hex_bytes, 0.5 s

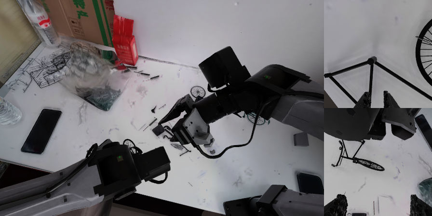R 45 385 154, -75 64 -20, -60 -51 62, 54. L -82 531 76, -16 97 21, 70 -4 72, 13. Camera 576, 6 87 49, 100 -7 0

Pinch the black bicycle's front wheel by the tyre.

8008008008008008006D97DB7F274281D80880DD95
